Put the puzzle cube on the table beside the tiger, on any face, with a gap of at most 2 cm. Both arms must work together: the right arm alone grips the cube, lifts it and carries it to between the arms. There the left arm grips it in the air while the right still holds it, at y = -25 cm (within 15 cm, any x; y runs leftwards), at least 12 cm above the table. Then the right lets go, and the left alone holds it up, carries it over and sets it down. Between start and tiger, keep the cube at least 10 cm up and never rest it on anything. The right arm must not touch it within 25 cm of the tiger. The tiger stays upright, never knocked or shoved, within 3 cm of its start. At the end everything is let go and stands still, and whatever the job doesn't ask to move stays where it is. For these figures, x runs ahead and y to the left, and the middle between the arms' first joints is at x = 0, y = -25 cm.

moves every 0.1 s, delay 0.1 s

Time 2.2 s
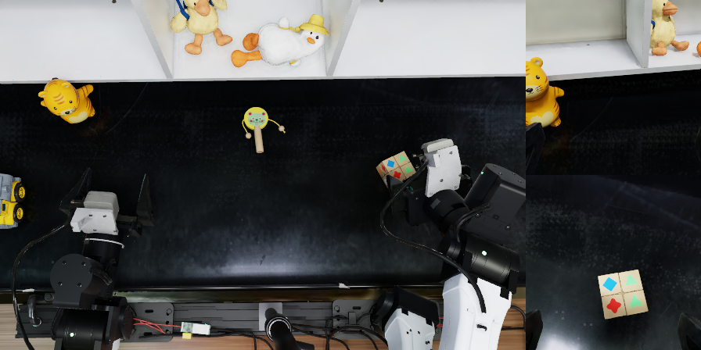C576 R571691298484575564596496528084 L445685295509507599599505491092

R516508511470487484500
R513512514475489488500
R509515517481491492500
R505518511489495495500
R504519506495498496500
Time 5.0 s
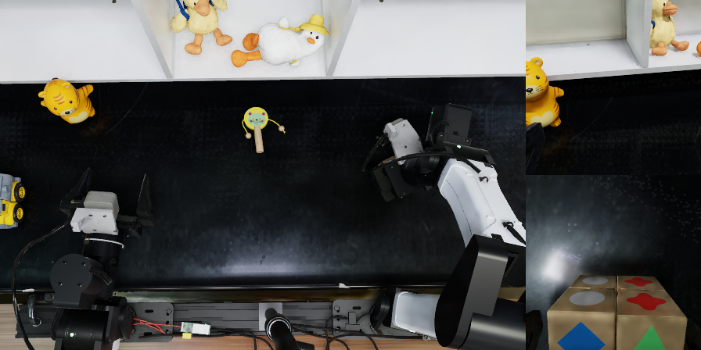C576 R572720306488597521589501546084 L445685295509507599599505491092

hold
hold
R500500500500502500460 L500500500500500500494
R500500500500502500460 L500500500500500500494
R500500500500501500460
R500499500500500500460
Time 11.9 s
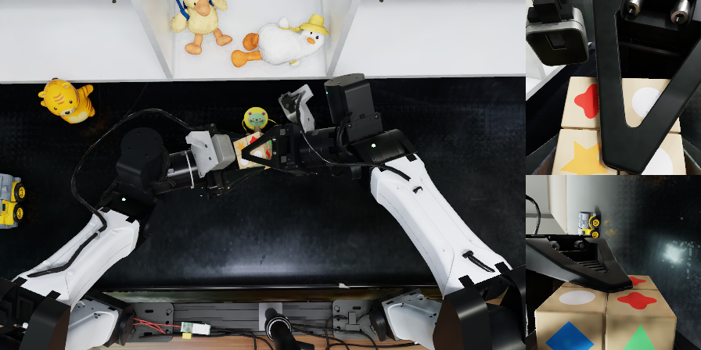C576 R499680301410544501544589512049 L504679303595514527528499404049

R500501499500501500529
R500501499499501500524
R501502498 L499502499
R501502499 L499502499
R501502499 L499502499
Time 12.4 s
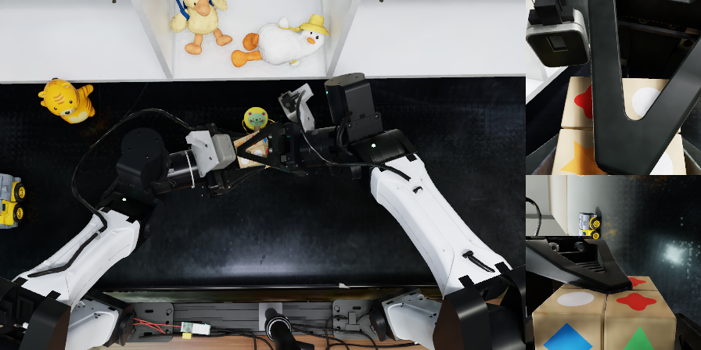C576 R499680301410544501544589511077 L504678303595514528528500404049

R512491502503500501500 L499502499
R523480506506499503500 L499502499
R538479503506502503500 L487507502498495502490
R546478501508505503500 L474511505496489503490
R545481496508508502500 L461505514498482504490
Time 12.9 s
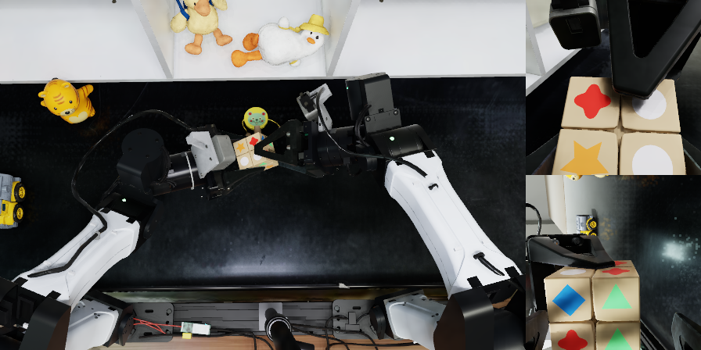C576 R508679301411545503545589505077 L502681303594516529530496405049

R541484496508509501500 L454492524502477504490
R527492492505505501500 L444483530503472505490
R516499490501502500500 L436481532503469506490
R507502491 L430483528502467507490
R504502494 L428486525501467508490
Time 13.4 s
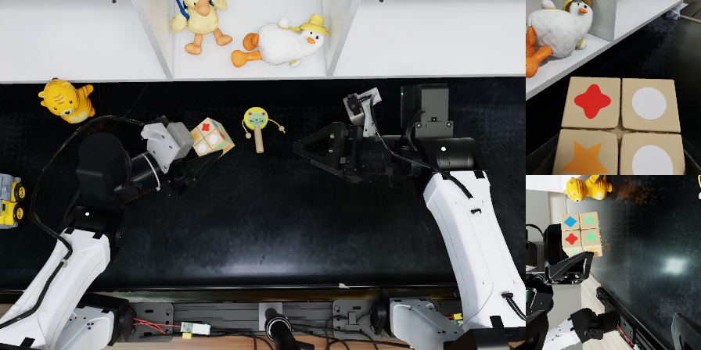C576 R521674301412545515546589503077 L482681310578526556560492420049

R502501495 L426486520500467508490
R501501495 L424485518499468508490
R501501495 L423481515499468509490
R501500495 L423477513499468509490
R501500496 L423481508497468509490
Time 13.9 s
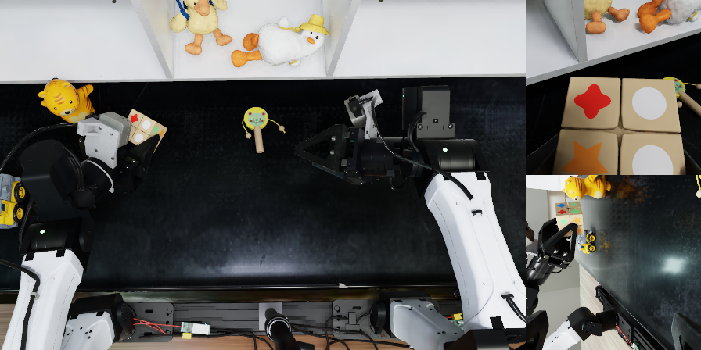C576 R522674300412545515546589504077 L453683314545542579589490455049

R501500498 L421485505495468509490
L421486500494468510490
L422483496494468510490
L437495492493474508490
L450508489492478506490
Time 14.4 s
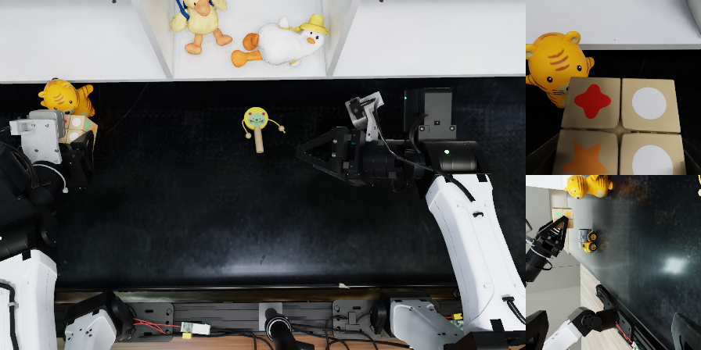C576 R522674299412544515545589505077 L427683312509555583600493493049

L468505497497487505490
L479496505502493505490
L487493507504497504490
L492495504502498503490
L493496501
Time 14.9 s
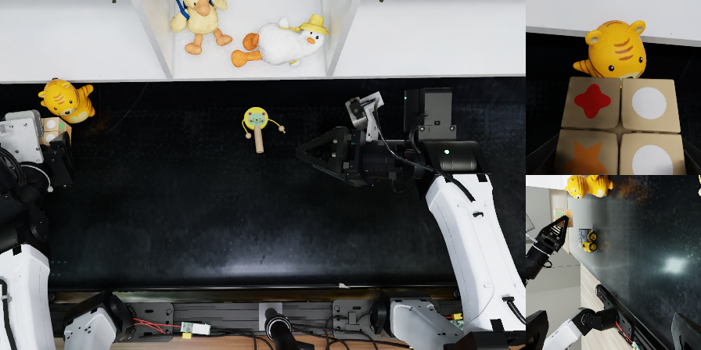C576 R522674299411544515545589505077 L415685312493559581599498510049

L494496501
L494496501
L494496501
L495496501
L497496501
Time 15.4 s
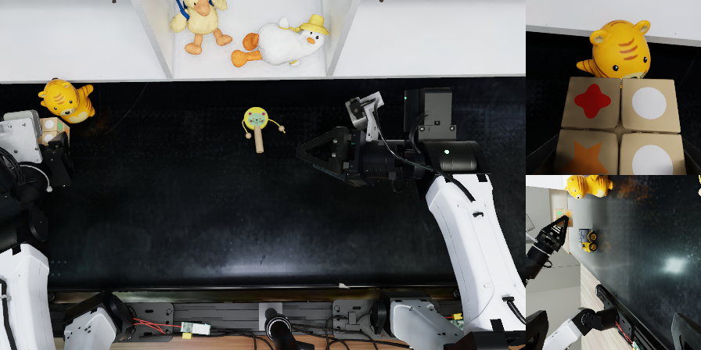C576 R522674299411544515545589505077 L415685311492559580599499511049

L498496502
L498496502
L499497501
L499497501
L500497501
L500497501
L500497501
L500497501
L500497501
L500497501
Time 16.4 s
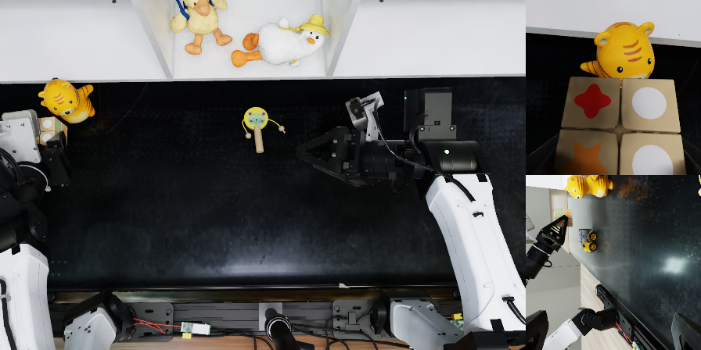C576 R522674299411544515545589505077 L414685312491559581599500512049

L500498501
hold
hold
hold
L501510505
L502520511
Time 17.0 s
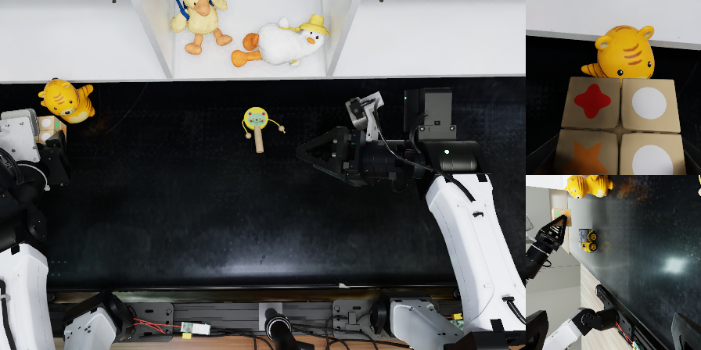C576 R522674299411544515545589505077 L414684312490557581599501512049

L503542509
L506565503494500496490
L508579495492499495490
L509580491492499495490
L509569493492500495490
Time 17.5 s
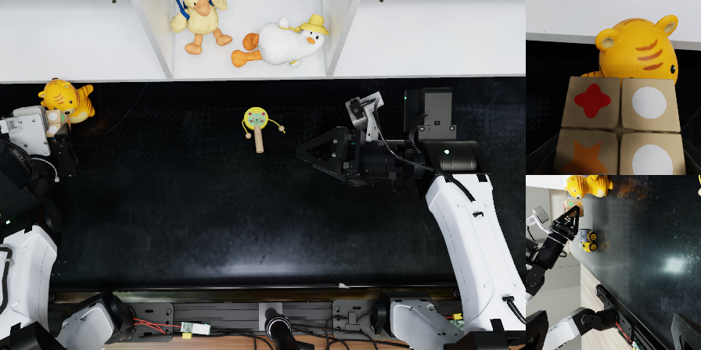C576 R522674299411544515545589505077 L411696319488552585599504512049

L509559496492500495490
L507543499494500496490
L506534499495500496490
L506528495495500496490
L507524493495500496490
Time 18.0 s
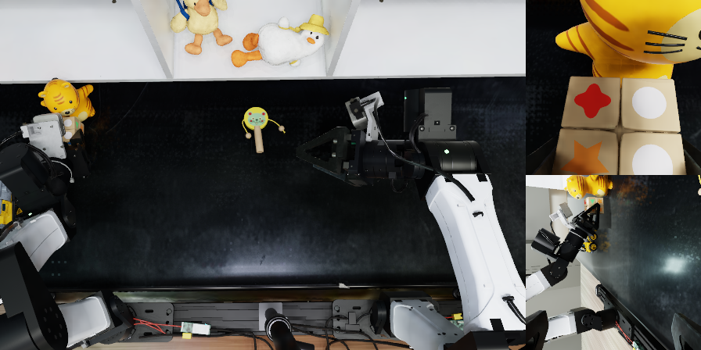C576 R522674299411544514545589505077 L411712322489554583599502512049

L507518492496500497490
L508515492496500497490
L508514491496500497490
L508513491496500497490
L508513491496500497490
L508513491496500497490
L507513491496500497490
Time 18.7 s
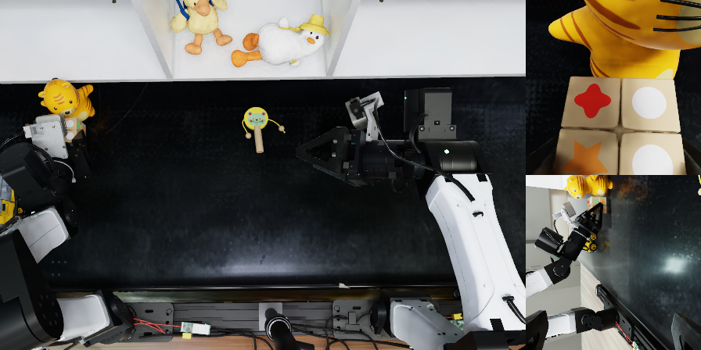C576 R522674299411544514545589505077 L411714322489555583599502512049

L505510493497500498490
L503505496
L502502498
hold
hold
